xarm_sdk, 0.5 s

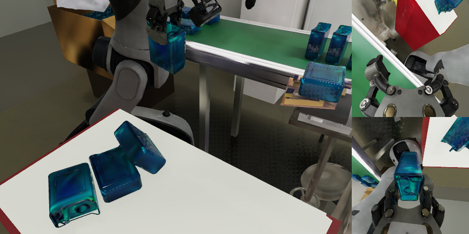R 193 -327 257, -10 17 -98, -39 -91 -12, 53. L 291 145 216, 11 -79 -60, -85 -39 36, 121. Camera 437 -924 501, -29 74 -61, 94 33 -5
right.set_servo_cartesian([193.0, -327.2, 256.6, -173.0, 8.9, -21.9])
right.set_gripper_position(370)
left.set_servo_cartesian([290.7, 144.7, 216.0, 149.0, -45.7, -42.2])
left.set_gripper_position(850)

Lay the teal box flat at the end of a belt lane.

right.set_servo_cartesian([220.8, -251.8, 258.9, -170.8, 11.7, -16.5])
right.set_gripper_position(85)
left.set_servo_cartesian([286.0, 88.2, 210.9, 137.8, -57.2, -40.2])
